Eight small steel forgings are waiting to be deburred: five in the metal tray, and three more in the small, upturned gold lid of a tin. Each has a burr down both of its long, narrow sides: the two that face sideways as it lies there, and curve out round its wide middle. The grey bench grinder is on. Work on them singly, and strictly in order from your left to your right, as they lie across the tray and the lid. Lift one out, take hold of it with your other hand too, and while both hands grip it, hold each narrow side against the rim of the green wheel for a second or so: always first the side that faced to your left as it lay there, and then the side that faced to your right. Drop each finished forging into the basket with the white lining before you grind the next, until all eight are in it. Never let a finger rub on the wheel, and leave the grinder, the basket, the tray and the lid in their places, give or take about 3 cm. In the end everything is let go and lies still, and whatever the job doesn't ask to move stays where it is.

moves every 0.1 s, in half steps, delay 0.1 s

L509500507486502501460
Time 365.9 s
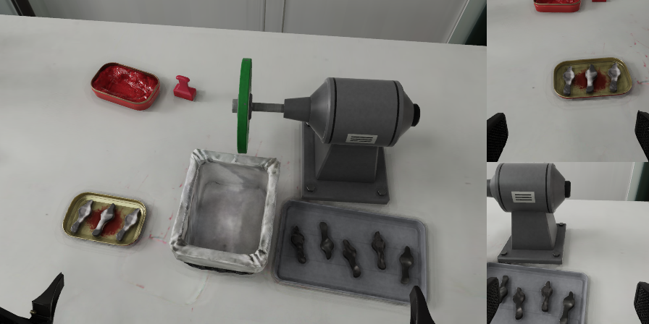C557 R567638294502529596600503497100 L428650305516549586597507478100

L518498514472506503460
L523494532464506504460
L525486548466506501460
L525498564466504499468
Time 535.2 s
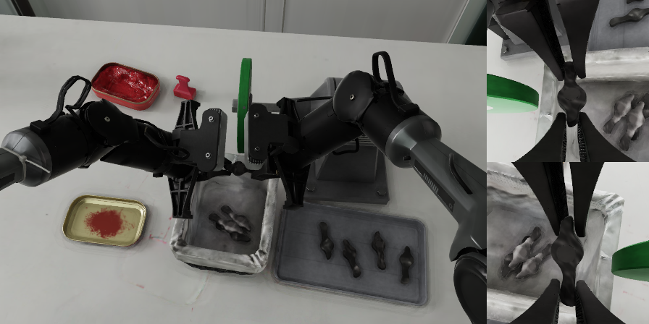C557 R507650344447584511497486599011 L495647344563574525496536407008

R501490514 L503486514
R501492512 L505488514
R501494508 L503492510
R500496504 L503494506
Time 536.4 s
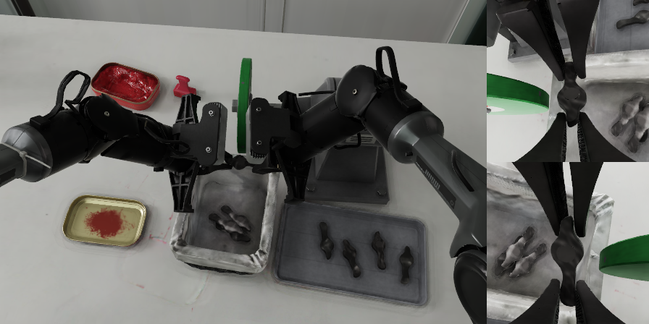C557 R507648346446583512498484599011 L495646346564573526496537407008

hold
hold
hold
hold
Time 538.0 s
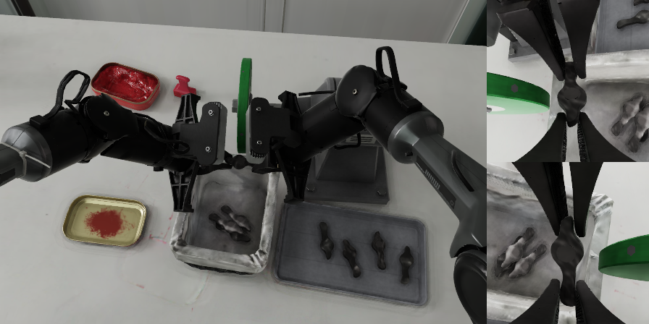C557 R507648346446583513498484599011 L495646346564573526496537407008

hold
hold
hold
hold
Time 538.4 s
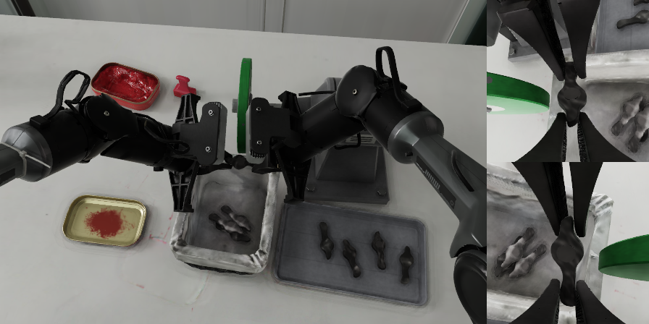C557 R507648346446583513498484599011 L495646346564573526496537407008

hold
hold
hold
hold
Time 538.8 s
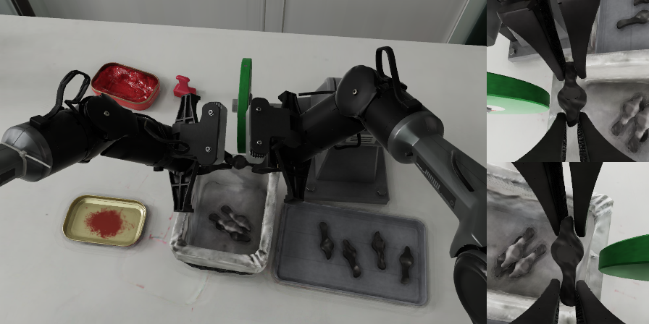C557 R507648346446583513498484599011 L495646346563573526496537407008

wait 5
R501502510 L501502508
R500504518 L502504518
R500502522 L502504522
R500500522 L502502522
R500498520 L502498518
R500496516 L501496514
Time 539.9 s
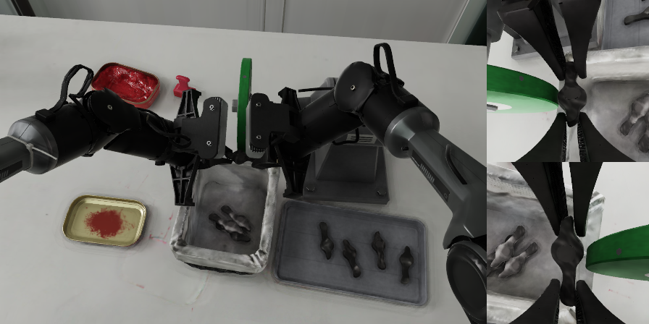C557 R507650349446583513499484599011 L495647349563573526496537407008

R499494510 L503496510
R501492510 L503492508
R501490508 L503490508
R499490508 L503490506
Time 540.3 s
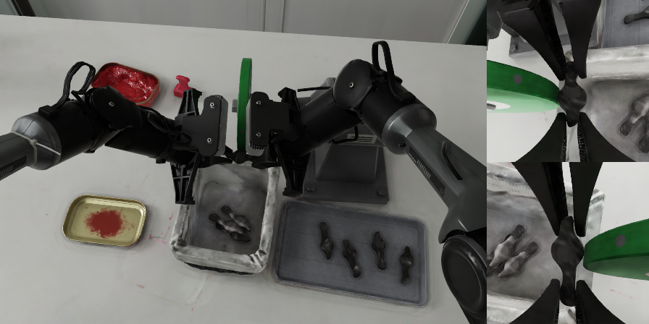C557 R507650349446583511499486599011 L495648349563573525496535406008

R499490510 L503490506
R499490510 L503490508
R501490510 L501490508
R501490510 L501492508
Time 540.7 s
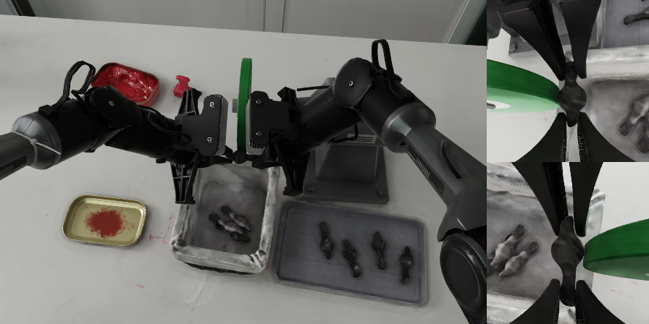C557 R507650349446584510499487599011 L495648349563573524496534406008

R501492510 L501492508
R499492510 L501492508
R499492510 L501494508
R501494510 L501494508
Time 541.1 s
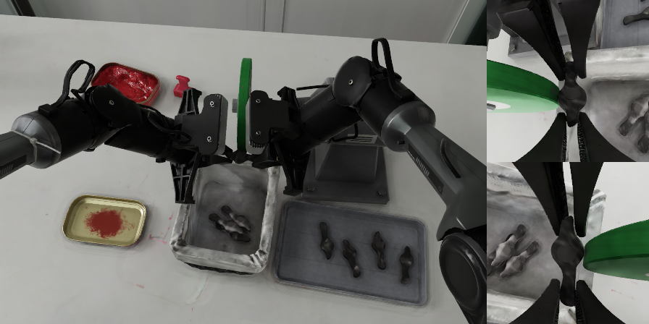C557 R507650349446584510498487599011 L495648349563574524496534406008

R501494510 L501494508
R501494510 L501494508
R501494508 L501496508
R501494508 L501496508
R499498494 L501498494
R498500480 L500500478
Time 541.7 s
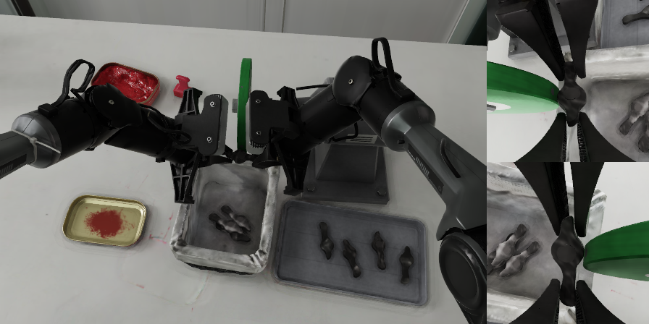C557 R507650349447584510497487599011 L495648349563574524495535406008

R497502470502502502514 L497502472
R498504462500502502513 L496504464
R501502454494502501509 L496510458
R506508439486498497500 L495518454492500501493
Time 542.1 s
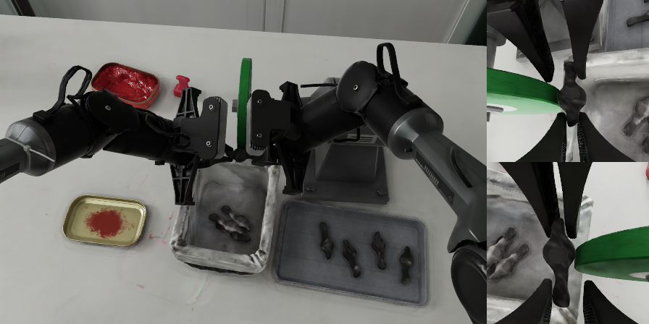C557 R507647350445582519501478598022 L495646349564571529497540408008

R517500434484496498500 L493524452490502501493
R527490435482496498500 L493526454490502503493
R545496433477500494500 L494524462490502503493
R566510433471506491500 L495520468490500503493
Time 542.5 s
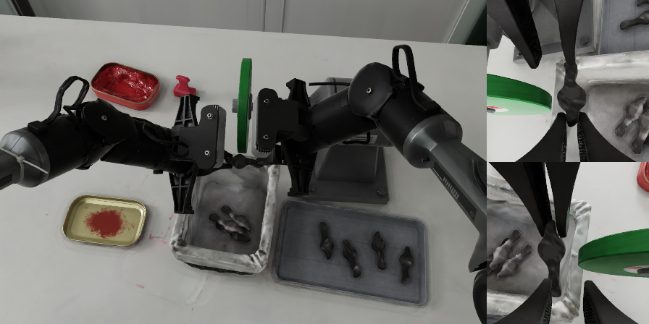C557 R510641347445580522502475597023 L495646346564571529497541409008

R557534426465518488500 L493520473490500503493
R540552423458530484500 L493520473490500501493
R524560421456536484500 L493522473490500503493
R516560424458540484500 L493522475490500503493
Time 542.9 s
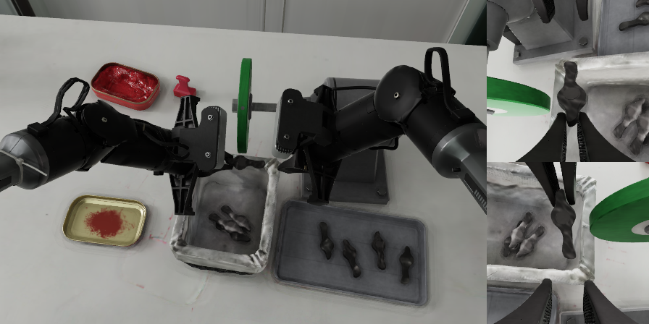C557 R517641342450584521514483598023 L495646345564571529497540409008

R513558426462542484500 L496518480492500501493
R515556428464544484500 L497510486
R519556434468544485500 L501502470493502509493
R524558437470546485500 L505494453488500517493
